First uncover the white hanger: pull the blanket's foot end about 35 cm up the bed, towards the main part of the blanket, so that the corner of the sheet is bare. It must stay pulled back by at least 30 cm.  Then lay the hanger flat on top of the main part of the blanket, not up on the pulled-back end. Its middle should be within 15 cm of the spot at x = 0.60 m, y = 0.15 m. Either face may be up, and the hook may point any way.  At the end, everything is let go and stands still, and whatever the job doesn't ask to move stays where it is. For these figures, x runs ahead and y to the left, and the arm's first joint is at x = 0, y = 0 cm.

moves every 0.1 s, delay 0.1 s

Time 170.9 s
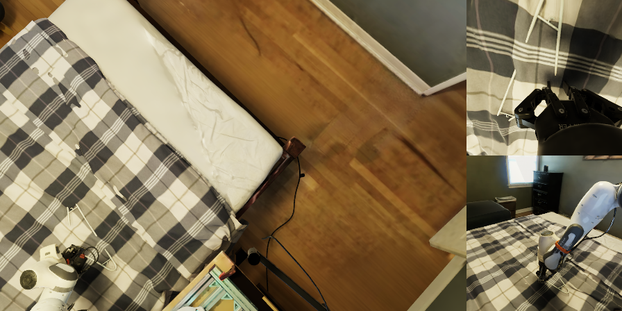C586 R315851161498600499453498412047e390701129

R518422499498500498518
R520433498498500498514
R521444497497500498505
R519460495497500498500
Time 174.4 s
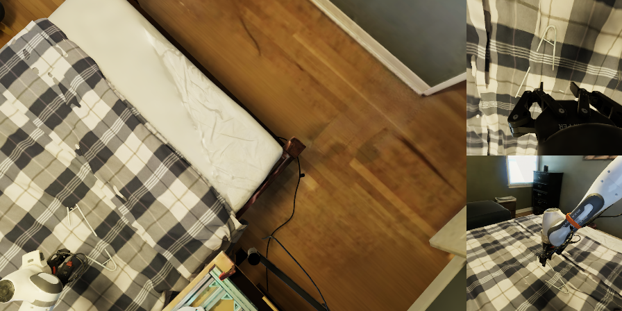C586 R321824161499600497453497412070e403683125

hold
hold
hold
hold
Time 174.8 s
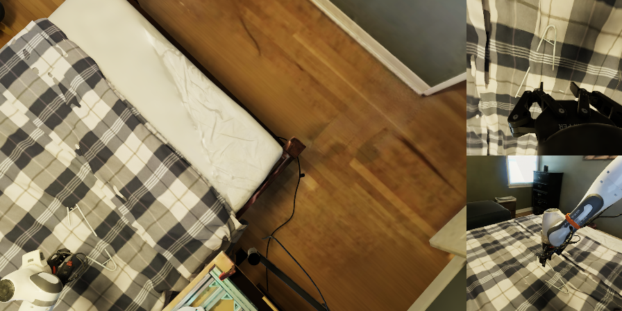C586 R321824162499600497453497412070e403683125

hold
hold
hold
hold
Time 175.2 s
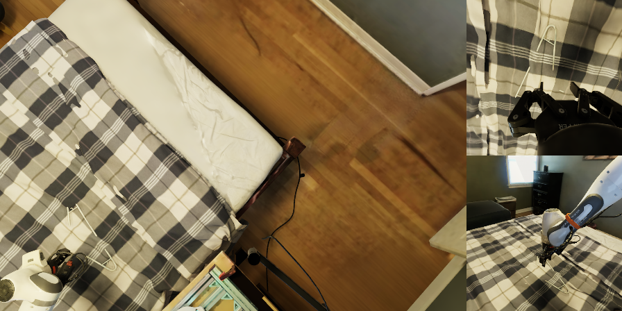C586 R321824162499600497453497412070e403683125

done
